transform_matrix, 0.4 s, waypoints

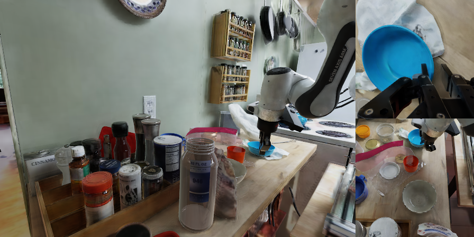R 340 22 42, 17 -29 -94, -47 81 -34, 23. Camera 64 763 315, 73 -65 -20, -67 -75 2
matrix: -0.865 -0.471 0.173 0.340 -0.502 0.815 -0.291 0.022 -0.003 -0.339 -0.941 0.042; gripper: 0.023

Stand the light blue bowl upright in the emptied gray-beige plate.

matrix: -0.865 -0.472 0.167 0.339 -0.501 0.812 -0.299 0.019 0.006 -0.342 -0.940 0.042; gripper: 0.000
